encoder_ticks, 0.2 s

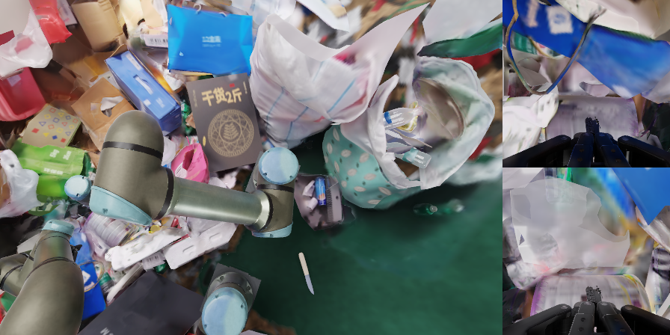R joints 104 -42 102 -156 -80 -60, 566 111 166, 3 18 -98, -97 26 2, 1. L joints 90 -47 98 -135 -104 109, 609 283 217, -9 -23 -97, 95 -31 -1, 0. Camera 12 -14 1308, 8 -21 -98, -94 -35 0
3227,1574,3214,273,1133,1364,1,3069,1513,3160,507,865,3293,0

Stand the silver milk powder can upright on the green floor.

3229,1588,3209,266,1134,1366,0,3067,1522,3162,498,865,3292,0
